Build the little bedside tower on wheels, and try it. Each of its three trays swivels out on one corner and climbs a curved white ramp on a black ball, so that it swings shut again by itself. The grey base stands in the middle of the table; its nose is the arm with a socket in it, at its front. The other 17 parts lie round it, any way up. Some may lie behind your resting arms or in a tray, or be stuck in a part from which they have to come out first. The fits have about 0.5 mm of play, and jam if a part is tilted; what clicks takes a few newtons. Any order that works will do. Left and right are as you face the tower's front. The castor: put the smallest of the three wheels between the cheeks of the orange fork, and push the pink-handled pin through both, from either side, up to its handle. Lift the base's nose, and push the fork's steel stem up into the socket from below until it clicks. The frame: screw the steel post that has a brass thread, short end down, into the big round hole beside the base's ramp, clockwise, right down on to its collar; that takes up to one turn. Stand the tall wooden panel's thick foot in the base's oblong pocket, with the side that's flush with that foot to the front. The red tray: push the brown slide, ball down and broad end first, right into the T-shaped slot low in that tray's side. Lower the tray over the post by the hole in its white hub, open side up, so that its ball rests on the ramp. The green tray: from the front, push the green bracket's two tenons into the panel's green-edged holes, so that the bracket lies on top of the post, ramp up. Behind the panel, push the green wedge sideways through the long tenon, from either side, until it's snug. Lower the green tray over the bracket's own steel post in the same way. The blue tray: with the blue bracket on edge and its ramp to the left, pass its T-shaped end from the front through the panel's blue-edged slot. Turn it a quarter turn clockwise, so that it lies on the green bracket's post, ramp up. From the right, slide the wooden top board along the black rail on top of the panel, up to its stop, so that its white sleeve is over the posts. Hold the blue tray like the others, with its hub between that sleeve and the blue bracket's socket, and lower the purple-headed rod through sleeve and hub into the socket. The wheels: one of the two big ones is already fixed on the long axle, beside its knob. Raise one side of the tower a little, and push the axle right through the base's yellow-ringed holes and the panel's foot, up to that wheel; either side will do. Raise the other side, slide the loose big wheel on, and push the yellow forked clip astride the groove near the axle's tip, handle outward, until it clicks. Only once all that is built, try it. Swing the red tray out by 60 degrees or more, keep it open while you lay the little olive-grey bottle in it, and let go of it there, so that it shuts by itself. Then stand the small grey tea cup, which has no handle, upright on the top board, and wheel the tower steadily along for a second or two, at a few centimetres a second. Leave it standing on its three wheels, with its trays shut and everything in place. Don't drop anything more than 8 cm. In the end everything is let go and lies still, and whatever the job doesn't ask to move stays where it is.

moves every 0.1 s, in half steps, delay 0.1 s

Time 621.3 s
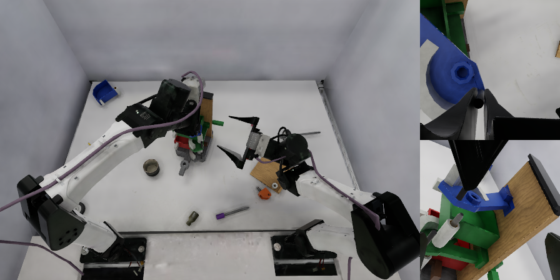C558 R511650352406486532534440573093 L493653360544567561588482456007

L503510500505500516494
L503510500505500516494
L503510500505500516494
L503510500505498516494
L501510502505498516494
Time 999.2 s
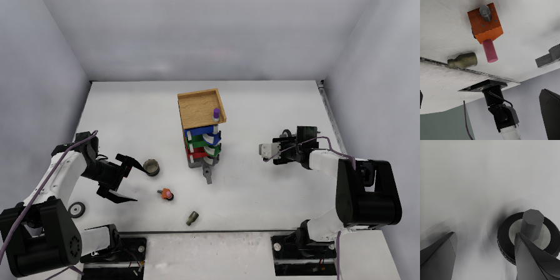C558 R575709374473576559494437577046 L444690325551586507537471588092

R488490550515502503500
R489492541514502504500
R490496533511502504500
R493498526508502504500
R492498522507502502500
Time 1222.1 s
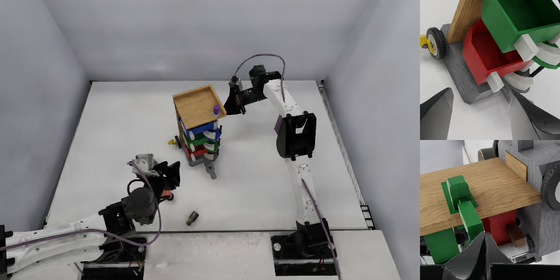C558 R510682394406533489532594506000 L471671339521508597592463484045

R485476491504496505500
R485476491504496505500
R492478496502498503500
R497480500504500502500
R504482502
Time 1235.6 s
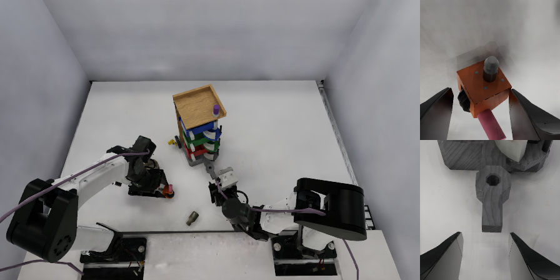C558 R505699335460522589591499541036 L460707326516599499516498599045

R507498505 L500504490497504502500
R507498505 L500504490497504502500
R507498505 L500504490
R505498503 L498504491
R505498503 L497504492
L497504492
L497504492
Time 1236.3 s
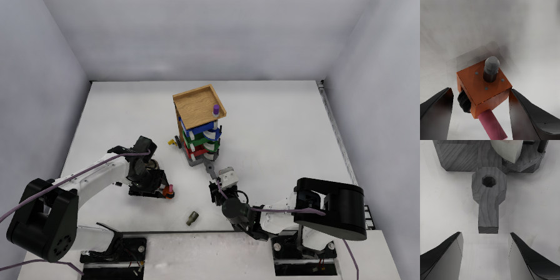C558 R506699335461522590592499540036 L461707326516599499517498599045

L497504492
L497504492
L497504492
L495504494
L495504494
L495504494
L495504494
L495504494
L495504494
L496504495
L496500495
L498498494
L497496492
L497494492500500500500
L497490492
L497488492
L497484492
L497478492
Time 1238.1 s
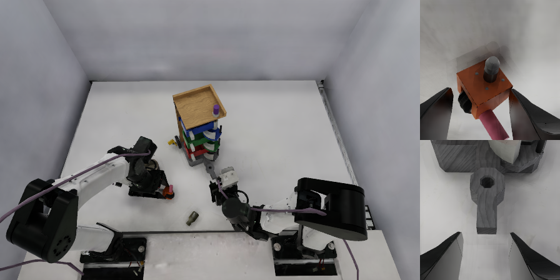C558 R506699335462522590592499539036 L461707325516599498517499599045

L496474495
L497468500
L501470507506500498509
L503474513508500497509
L506476521511500494507
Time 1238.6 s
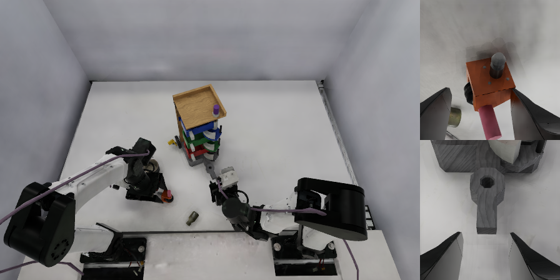C558 R506699335462522590592499539036 L459706321515599493517504598050

L508476527513500494500
L508476527513500494500
L508476527513500494500
L508476527513498494500
L509476528513498494500
L509476528513498494500
L508476529513498494500
L508476529513498494500
L509476528515498496500
L509476528515498496500
L509476528513498494500
L508476529513498494500
L509476531513498494500
L509476531513498494500
L509476531513498494500
L509476531513498494500
L507476525512500496500
L503474520510502497500
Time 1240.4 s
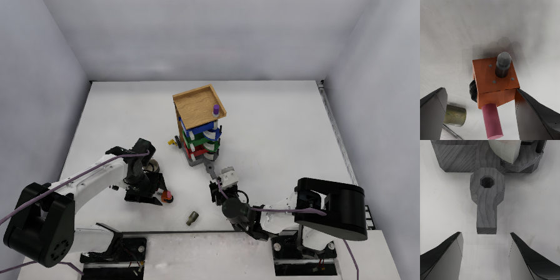C558 R506699335462522590592499539036 L459706320514599492518505598054

L503472523510502497500
L503470526512502496500
L506470533513500494500
L506470536516498495500
L505468539516498495500
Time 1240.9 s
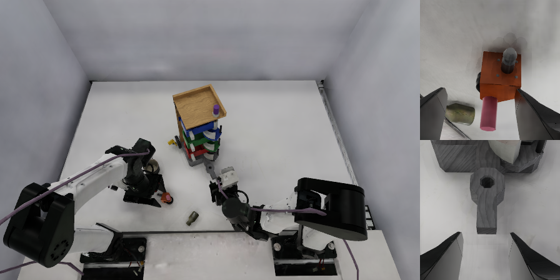C558 R506699335462522590592499539036 L458705319513599489520508598054

L505468539516496495500
L505470539516496495500
L505472539516496495500
L506474536516496495500
L506474536516496495500
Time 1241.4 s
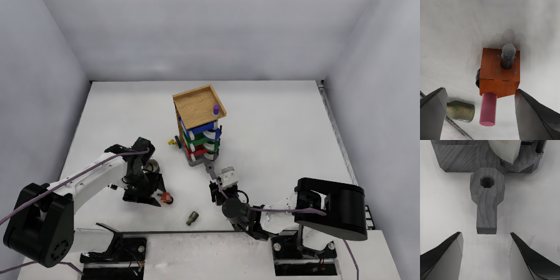C558 R506699335462522590592499539036 L458704319513599489520508598054

L504480535513496494500
L504484530512496496500
L504488528510496497500
L503492523508496497500
L503496520508496497500
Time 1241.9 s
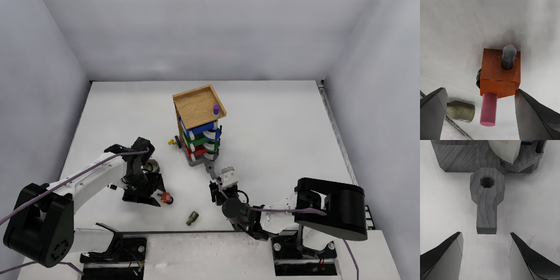C558 R506699335462522590592499539036 L458704319513599489520508598054

L503496520508496497500
L502496522508496497500
L502494522508496497500
L502496522508496497500
L502496522508496497500
L502496522508496497500
L502496522509496498500
L502496522509496498500
L503496520509496498500
L503494520508496497500
L505494519508496497500
L505494519508496497500
L505494519508496497500
L505500509505502496500
L506506501502504496500
L506508498500506497500
L508506504505504496500
L513502513508504494500
L518500519512506493500
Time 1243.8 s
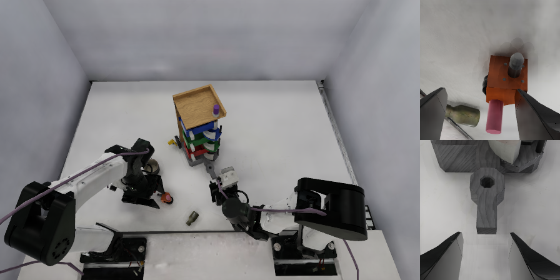C558 R506699335462522590592499539036 L457705318512598487521511597054

L519502521512506493500
L520502522514506492500
L520502525515506490500
L520502525513504490500
L519502524511504491500
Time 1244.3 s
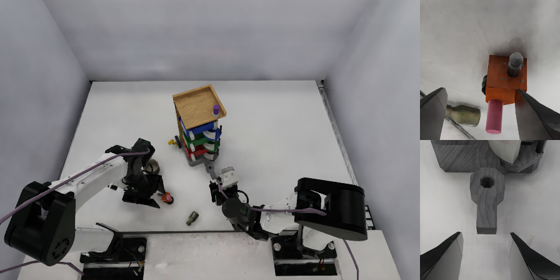C558 R506699335462522590592499539036 L458705318513598488523509597054

L517498528512500493500
L514494530513498494500
L512494529513498494500
L512494529513498494500
L514494527513498494500
L514494527513500494500
L514494527513500494500
L513494526513498494500
L513494526512498496500
L513494526512498496500
L513494526512498496500
L513494526512498496500
L511492524511498494500
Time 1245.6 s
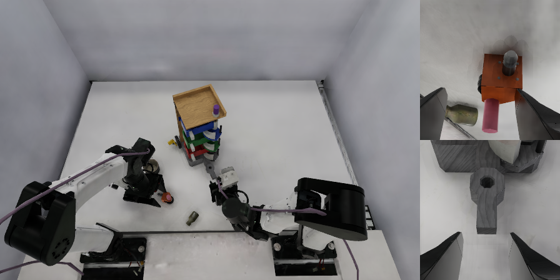C558 R506699335462522590592499539036 L458706319514598489524507597054

L511492524511498494500
L511492524511500494500
L513494523511500494500
L513494523512500496500
L513494523512500496500
L513494523511500494500
L510492523511498494500
L510494523511498494500
L512494521511500494500
L512494521511500494500
L512494521509500495500
L512494521509500495500
L509480518509500495500
L508466514509500495500
L508458517512500496500
L508450517513500494500
L511460524513502494500
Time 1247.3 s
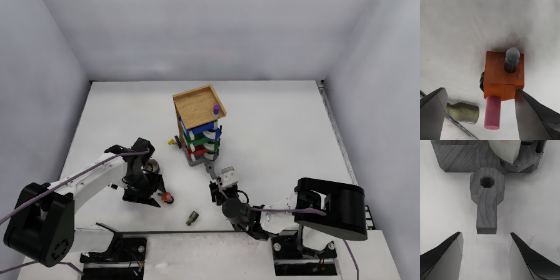C558 R506699335462522590592499539036 L458704318514598489524507597054

L512474529511502494500
L515488532511504494500
L515492532511504494500
L515490532511502494500
L515486532513502494500
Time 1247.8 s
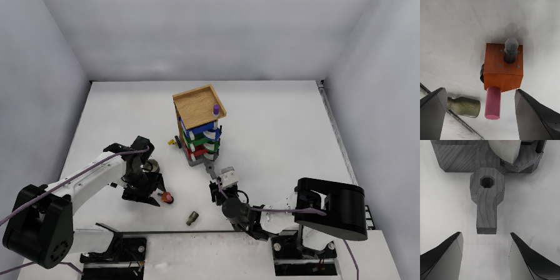C558 R506699335462522590592499539036 L458703319514598489525507596054

L515484532513500494500
L514484534515500493500
L514484534515500493500
L514484534515500493500
L515484532513500494500
L515484532513500494500
L514484530513500494500
L513488526511500494500
L511488524511500494500
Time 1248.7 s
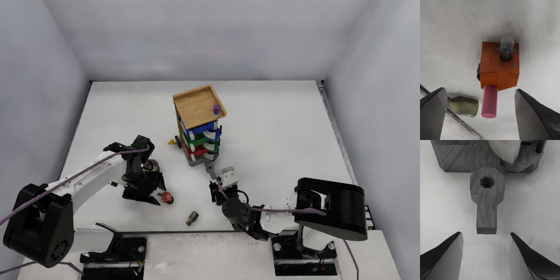C558 R506699335462522590592499539036 L459703319514598490526506596054

L511488524511500494500
L511488524511500494500
L511488524509500495500
L511488524509500495500
L510488523509500495500
L508492517508500497500
L507492515508500497500
L507492515508500497500
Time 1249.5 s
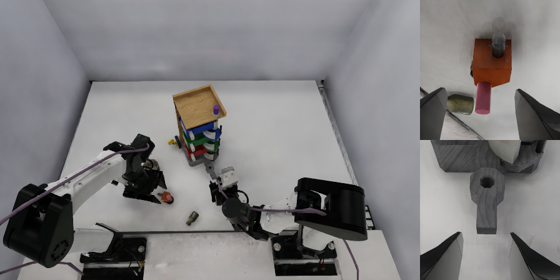C558 R506699335462522590592499539036 L459702321515599492526504597054

L507492515506500498500
L506492513506500498500
L506492513506500498500
L506492513506500498500
L506492513506500498500
L507492512506500498500
L507494512506500498500
L505496509
L503496508
L503496508
L504496505
L505496506
L504498505
L502498506
L502498506
L504498505
L504498505
L504498505
L504498505
L504498505
L502498506
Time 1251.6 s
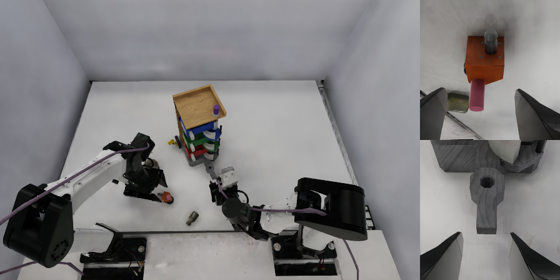C558 R506699335462522590592499539036 L460701322515599493526503597054

L501498504
L500498503
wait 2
L502506499
L502514496498500501500
L502518496
L501522492
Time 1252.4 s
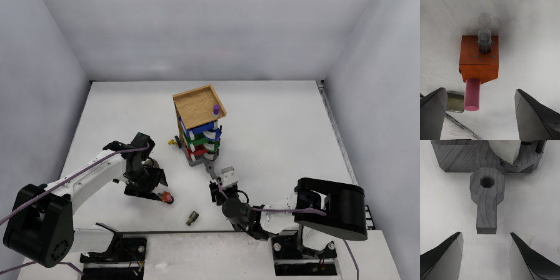C558 R506699335462522590592499539036 L460701323516599495526501597054

L500528490496498501500
L499530486496496501500
L498532484494496502500
L498532484494496502500
L499530486494496502500
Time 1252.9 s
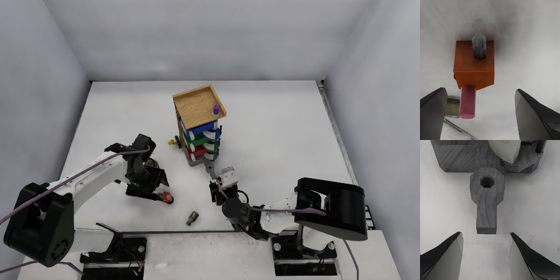C558 R506699335462522590592499539036 L461703323517599497526499597054

L499532486494496502500
L498532484494496502500
L498532484494496502500
L498526484494496502500
L498522484494496502500
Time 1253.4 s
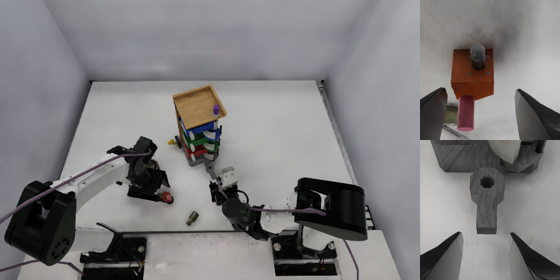C558 R506699335462522590592499539036 L461706323517598497525498597054

L496516488494496502500
L494512489494496502500
L494512489494496502500
L494512487494498502500
L494512487494498502500
L494512487494498502500
L494512487494498502500
L494512487494498502500
L494512487494498502500
L494512487494498502500
L496510488
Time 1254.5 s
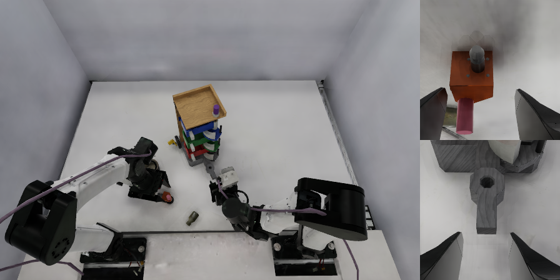C558 R506699335462522590592499539036 L462707323517598497525498597054

L498506494
L499504496
L499502498
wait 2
L499504498
L496508495500500503500
L496508495
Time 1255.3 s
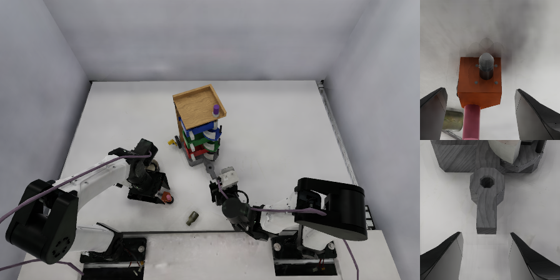C558 R506699335462522590592499539036 L461708322516599496524500597054

L499508498
L500504503
L500502503
L501498504
L504492505503500498500
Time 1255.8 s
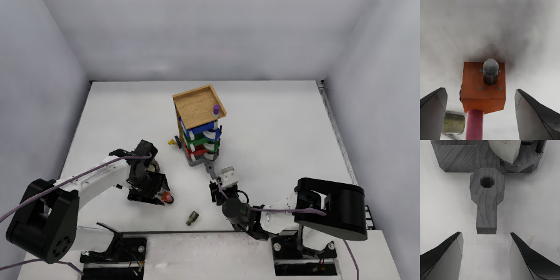C558 R506699335462522590592499539036 L461709322516599495523501597054

L504492505
L502494506
L502494506
L502494506
L502494506
L502494506
L502494506
L502494506
L502494506
L502494506
L502494506
L502494506
L502494506
R497504505 L504494505503500500484
R494508512 L502494503503500500484
R492510519 L501494504502500499460
R486510521 L501496504502500499461
R479502519 L501496504500500500470
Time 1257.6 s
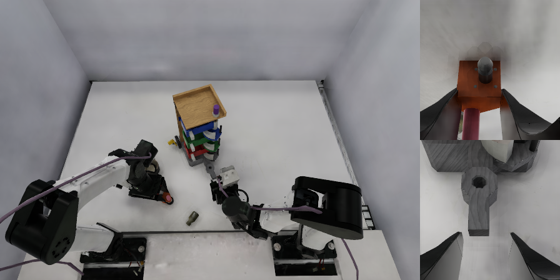C558 R507701337464523591593498537036 L461709322516599496523500597031

R474494518502496506500 L502496503500500500470
R470490516503494508500 L506474508504500499470
R470488516503494508500 L510454513506500498490
R471488512504494505500 L510450515508498497490
R473486508504496505500 L507448509
